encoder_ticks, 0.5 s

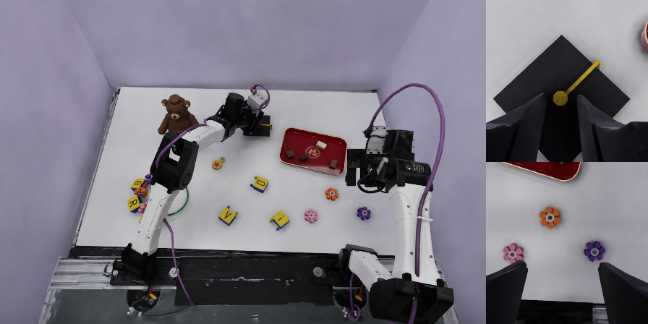R joints -11 58 62 -60 -7 -9, 226 -333 195, 57 0 -82, 0 -100 0, 69. L joints -28 143 110 2 18 10, 553 -46 40, 57 -65 -50, -75 -66 0, 31. Camera -172 12 949, 52 0 -86, -1 -100 0
1920,2710,2750,1368,1973,1946,69,1725,3678,3302,2070,2247,2161,31

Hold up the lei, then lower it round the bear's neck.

1920,2710,2751,1368,1973,1946,70,1735,3448,3099,2010,2214,2160,41
